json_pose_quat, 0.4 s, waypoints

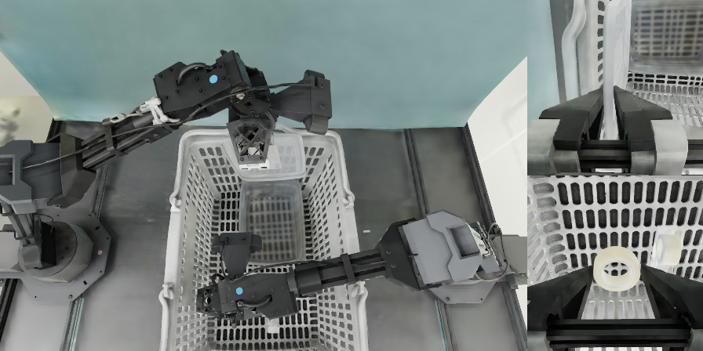R -109 40 91, 1 -5 -100, 2 -100 5, 41. L 158 7 320, 17 -15 -97, -99 -3 -16, 4. Camera -142 8 840, 40 -2 -92, 0 -100 2
{"right": {"position": [-0.109, 0.040, 0.091], "rotation": [0.023, 1.000, 0.011, 0.004], "gripper": 0.041}, "left": {"position": [0.158, 0.007, 0.320], "rotation": [0.004, -0.710, 0.695, -0.113], "gripper": 0.004}}

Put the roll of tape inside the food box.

{"right": {"position": [-0.065, 0.021, 0.131], "rotation": [0.007, 1.000, 0.017, -0.001], "gripper": 0.034}, "left": {"gripper": 0.000}}
